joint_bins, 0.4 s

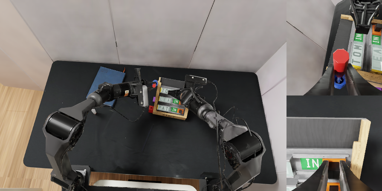R joints 29 105 -67 -35 36 63, 408 -166 126, 50 -8 -86, -15 -99 0, 14. L joints -22 112 -66 76 -40 -15, 411 -8 197, 40 -83 -39, -82 -13 -55, 14. Camera -15 18 1012, 41 2 -91, 5 -100 1

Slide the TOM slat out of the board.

120 132 106 145 139 108 30 128 128 128 128 128 128 0
